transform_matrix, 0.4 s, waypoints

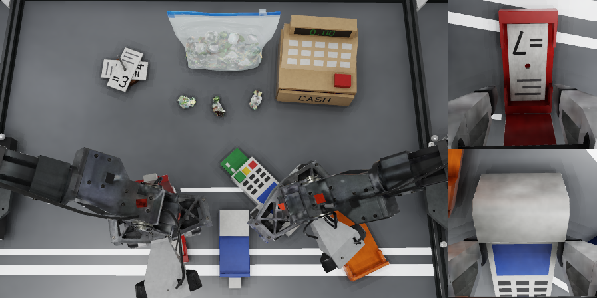R -23 -107 16, 13 15 -98, -70 72 2, 55. L -73 88 61, -1 0 -100, -21 98 1, 48. Camera -158 -16 826, 28 1 -96, 0 -100 -1
right matrix: -0.706 -0.697 0.128 -0.023 -0.681 0.717 0.149 -0.107 -0.196 0.018 -0.980 0.016; gripper: 0.055
left matrix: -0.978 -0.206 -0.012 -0.073 -0.206 0.978 0.004 0.088 0.011 0.007 -1.000 0.061; gripper: 0.048

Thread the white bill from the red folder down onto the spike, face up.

right matrix: -0.708 -0.695 0.127 -0.024 -0.679 0.719 0.147 -0.108 -0.194 0.018 -0.981 0.015; gripper: 0.014
left matrix: -0.978 -0.208 -0.014 -0.072 -0.209 0.978 0.013 0.092 0.011 0.016 -1.000 0.044; gripper: 0.049
